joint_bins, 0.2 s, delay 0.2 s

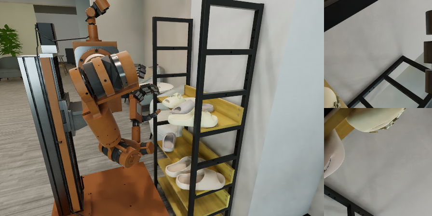R joints 106 -110 -120 -32 -30 -88 -79, 334 80 862, 91 -41 0, 8 18 -98, 84, tips -133 -42 140, -188 -137 128, -165 -167 125, -139 -192 113. L joints -127 -43 -3 84 -19 110 -141, 282 225 962, 85 -49 -16, 25 11 96, 76, tips -135 52 134, -168 138 127, -145 167 126, -117 190 115. Camera -31 -916 1230, 35 87 -34, 93 -37 0

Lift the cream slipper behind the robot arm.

111 136 129 115 139 130 103 179 128 128 128 128 128 128 128 128 128 127 127 128 128 128 128 128 128 128 128 159 128 128 128 128 128 128 128 128 128 128 128 128
